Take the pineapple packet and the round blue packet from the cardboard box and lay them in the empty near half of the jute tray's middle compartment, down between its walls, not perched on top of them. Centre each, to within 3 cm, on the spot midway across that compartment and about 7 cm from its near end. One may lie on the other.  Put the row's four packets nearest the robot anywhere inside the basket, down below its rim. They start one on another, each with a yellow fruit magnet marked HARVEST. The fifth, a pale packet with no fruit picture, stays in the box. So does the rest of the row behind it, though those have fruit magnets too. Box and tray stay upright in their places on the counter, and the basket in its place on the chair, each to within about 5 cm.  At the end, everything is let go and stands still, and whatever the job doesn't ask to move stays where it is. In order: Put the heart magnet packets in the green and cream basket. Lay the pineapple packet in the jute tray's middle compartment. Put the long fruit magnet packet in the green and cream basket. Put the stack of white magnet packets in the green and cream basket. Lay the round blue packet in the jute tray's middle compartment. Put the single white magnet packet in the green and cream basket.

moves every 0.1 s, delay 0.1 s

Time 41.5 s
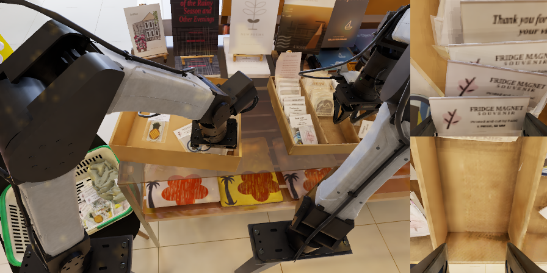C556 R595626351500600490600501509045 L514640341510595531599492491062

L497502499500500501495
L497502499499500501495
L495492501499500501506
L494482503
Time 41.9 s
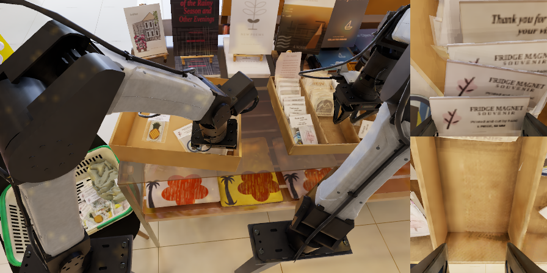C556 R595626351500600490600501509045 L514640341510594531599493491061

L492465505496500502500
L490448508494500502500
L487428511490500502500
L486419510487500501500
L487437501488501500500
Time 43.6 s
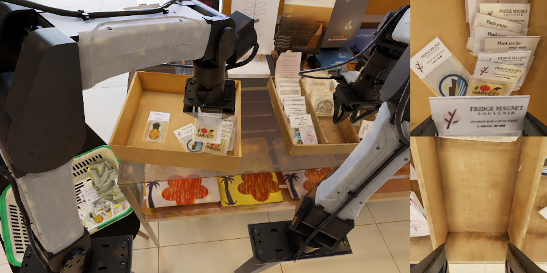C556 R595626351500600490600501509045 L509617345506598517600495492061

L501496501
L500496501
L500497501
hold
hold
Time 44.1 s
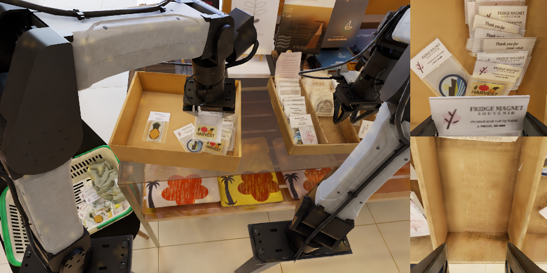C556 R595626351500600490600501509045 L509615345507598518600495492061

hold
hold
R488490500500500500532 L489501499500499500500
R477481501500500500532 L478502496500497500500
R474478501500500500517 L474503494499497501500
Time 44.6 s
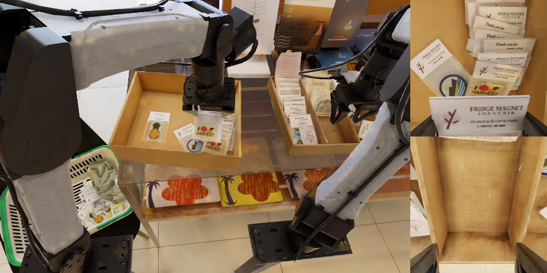C556 R595625351500600490600501508067 L508615345507598518600494492061

R467474501 L468505492499497501500
R465473501 L465508492498497501500
R460474501501503500500 L458510489497497502500
R456475503502503500500 L457508490498496501500
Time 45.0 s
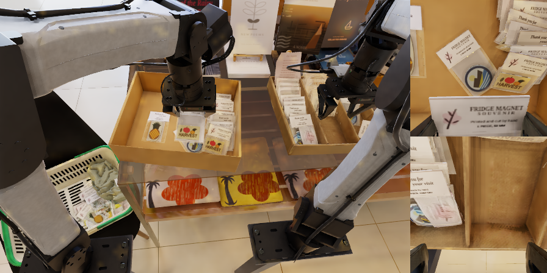C556 R584619351501599489599500511076 L494614342505598518600495499061

R454480503502505500500 L458508490498497500500
R453486501502506501500 L459509490498497500500
R453492500501506501500 L459509490498498500500
R452496498501507502500 L460510490498498500500
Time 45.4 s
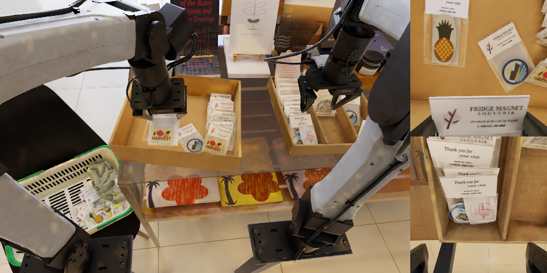C556 R570615352503600493599498510076 L480614340504598517600494506061

R451499496500507502500 L460510489498498501500
R451500496500507502500 L460510489497498501500
R452499498501507502500 L460510489497499501500
R452499498502507502500 L459510488496499500500
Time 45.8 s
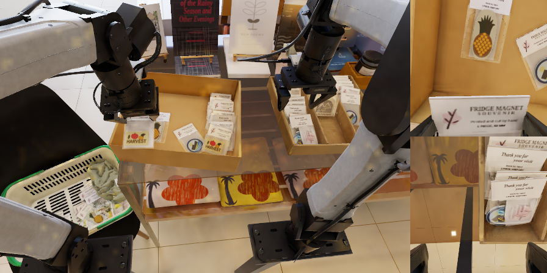C556 R558615352503600492600498509076 L467613338504598518599494511061

R453499499502508502500 L459511485496499500500
R452499500502508502500 L459512484495499500500
R452499502503508502500 L461515484495500500500
R452500503503507502500 L461517484494500500500
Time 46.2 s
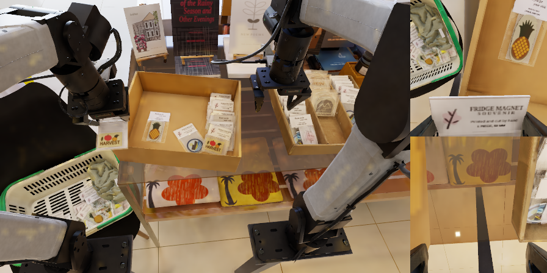C556 R542615350503600493600497506076 L451613336503598520598493518061

R452500506503507502500 L463521483494500500500
R451500509504507502500 L464523483494500500500
R449501512504508503500 L466527484495501499500
R448502511504507503500 L468530486496501499500
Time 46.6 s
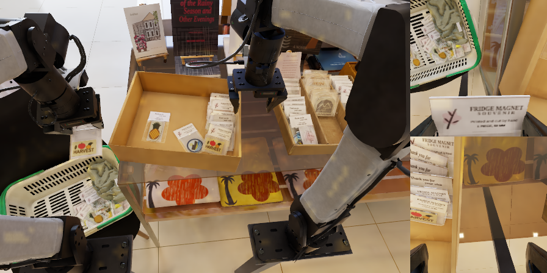C556 R530615349503600494600497504076 L438617332501599516597495524061

R448502511503507503500 L470533490498501499500
R447502511503507503500 L472536493499501499500
R447501511503507503500 L474539496499501499500
R447502509503507502500 L476543497498501498500
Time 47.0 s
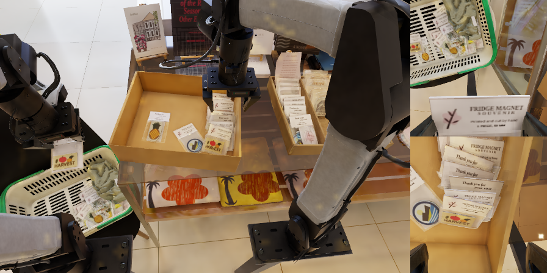C556 R514615350503600496600497501076 L426625327500599515596495529061

R447502508503507502500 L479548497498501498500
R448503506502506502500 L480551497498501498500
R449503505502506501500 L482551497
R450503503501506501500 L482550498500501498500
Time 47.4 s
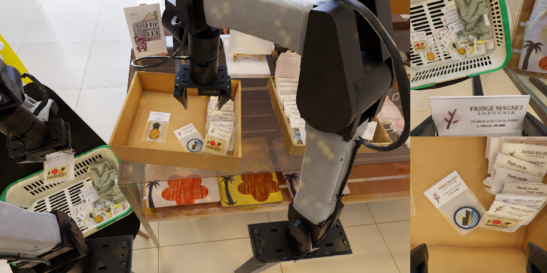C556 R501616351501600499600499498076 L419636326501599513595495531061

R451504501500506500500 L482550498500500498500
R453505499500506499500 L482550497
R455507498499506499500 L482550497500500498500
R456508498499505498500 L483550496500500498500
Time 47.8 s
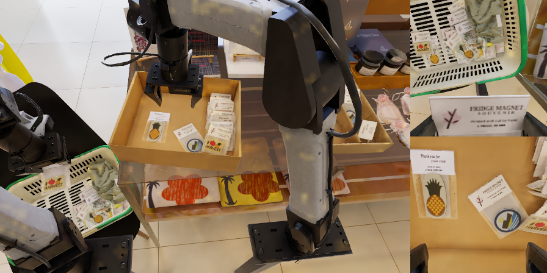C556 R483616352499600502600501495076 L410650324501599512594495534061

R462515498499505498500 L484550495500500498500
R468522497499504497500 L485550494500500498500
R480530496499504497500 L485550493500499498500
R485532498499503497500 L486550493
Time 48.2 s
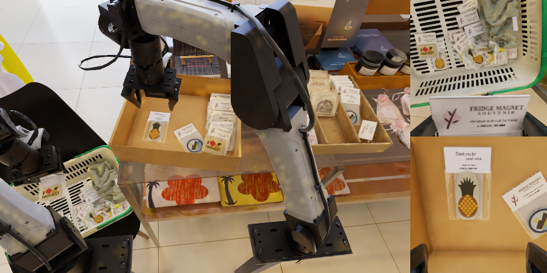C556 R473620351500600501600500492076 L403662323501599512593495537061

R489534501501503499500 L486550493500499498500
R491540502 L485549495
R492534501 L483547497501499499500
R490523503 L480546500
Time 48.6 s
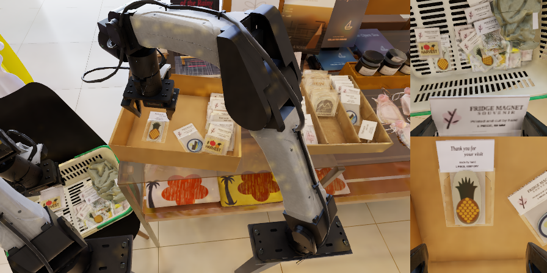C556 R473626350501600499600499490076 L398675320502599511592494540061

R489514504 L480546499502499500500
R491513502 L482547497501499499500
R493513500 L485548495501499498500
R494513500 L486548494500499498500
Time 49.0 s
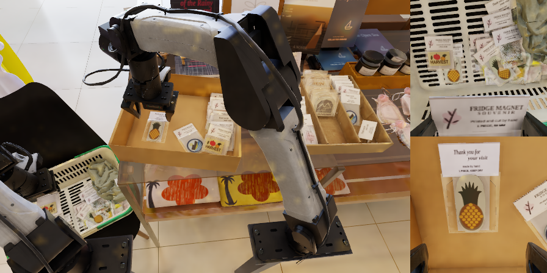C556 R472628351499600501599501490076 L389687320500599512590495542061

R495512499 L488548493500499498500
R498509500 L489549493500499497500
R500504501 L490550491500498497500
R501501502 L491550490499498497500
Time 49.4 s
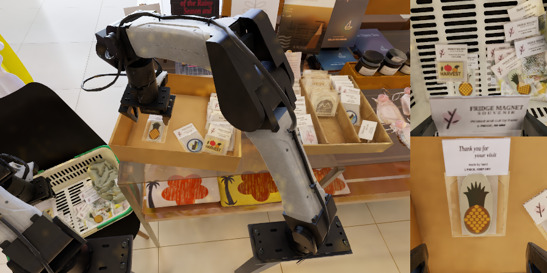C556 R470631351500600501599500490076 L380700319498599513589496546061

R501499502 L493550489499498496500
R501499501 L495551489499499496500
L497552489499499496500
L501553488499499495500
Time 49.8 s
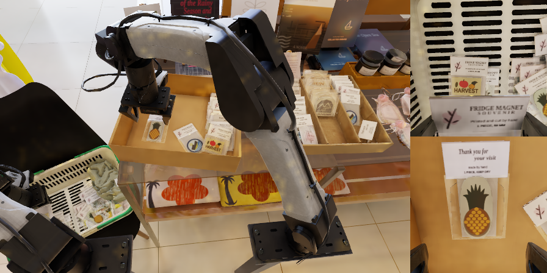C556 R470631351500600502599500490076 L371713318497599513587497549061

L510542489498500495500
L514539489498500494500
L516537490499500494500
L517534490499500495500
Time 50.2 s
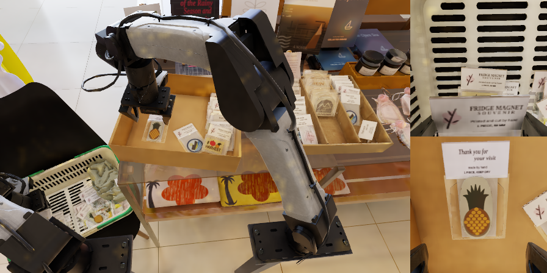C556 R470631351500600502599500490076 L367721318496599513587497550061

L521534488498500494500
L523533489498501494500
L521533491498501494500
L522528490498501494500
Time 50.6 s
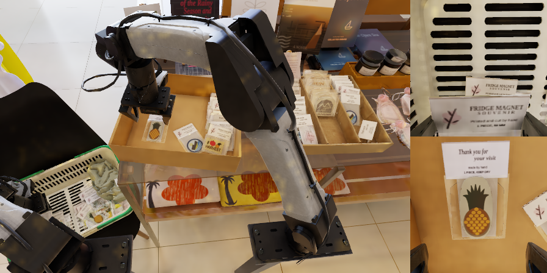C556 R470631351500600502599500490076 L366727318495599513587497550061

L524527489498501494500
L525526488498500494500
L525528488498500494500
L525528488498500494500
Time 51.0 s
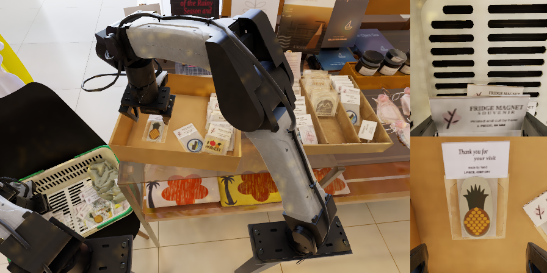C556 R470631351500600502599500490076 L366729318496599513587497550061

L525528489498500494500
L524526489498500494500
L524523489499500494500
L525521488499500494500
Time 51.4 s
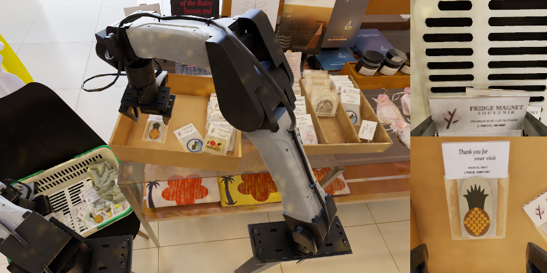C556 R470631351500600502599500490076 L366732318496599513587497550061

L525519488498500494500
L525519488498500494500
L526519489498501494500
L525519489498501494500
L523516490499501494500
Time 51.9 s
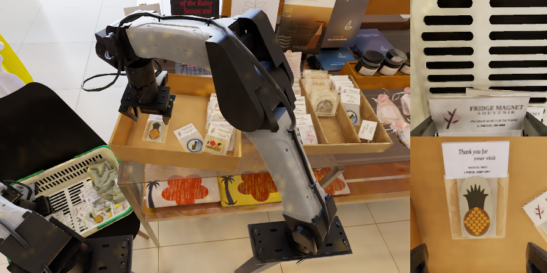C556 R470631351501600502599500490076 L368734317497599513586496550061

L516510494499500496500
L507503499
L502499500
hold
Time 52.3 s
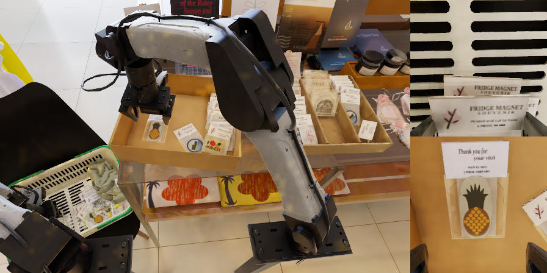C556 R470631351501600501599500490076 L372737315501599512586494550061

R500512500500499500500 L501499500500500500515
R501523501 L501499500500500500516
R501530501 L501499500500500500511
R500535501
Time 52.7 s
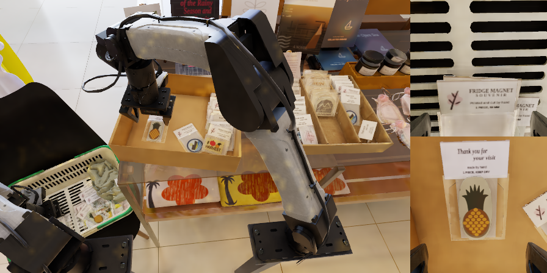C556 R471633351501600501599499490076 L372737315501599512586493550076

R498529502 L503484500
R496522503501498502500 L504470501
R496516503502498502500 L500460504501501501500
R497514502501498502500 L492450512502502504500
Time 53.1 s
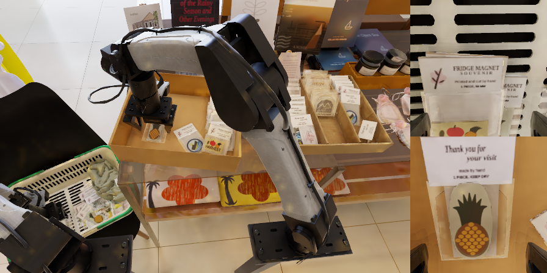C556 R471640351502600500599498490076 L379733311506599509586490550076

R498514500 L489447518504503506500
R499514500 L497446518503505506500
R500513499 L497458515503504505500
R500512500 L501460513502504504500
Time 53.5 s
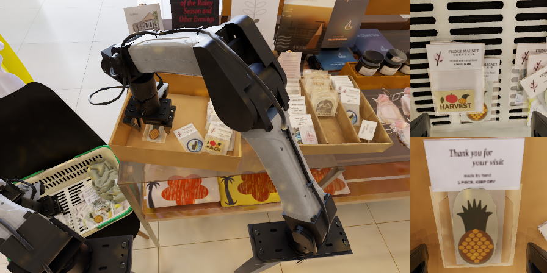C556 R470642351502600501599499490076 L380719314503599511588492547076

R500511499 L503459512502504504500
R499511499 L505451513502505505500
R500511499 L499458514503504505500
R500511499 L500459513502503505500
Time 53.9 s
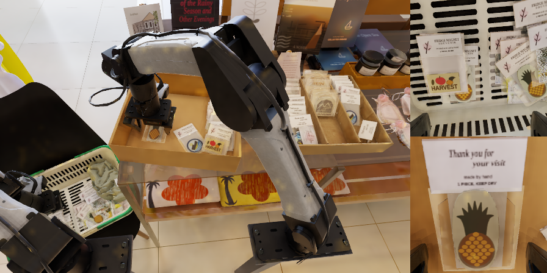C556 R470642351501600501600499490076 L384710315503599511590492543076

R500511499 L503459511502503504500
R500512499 L510452510501504503500
R501511499 L507460509501503502500
R501511499 L508461508500503502500
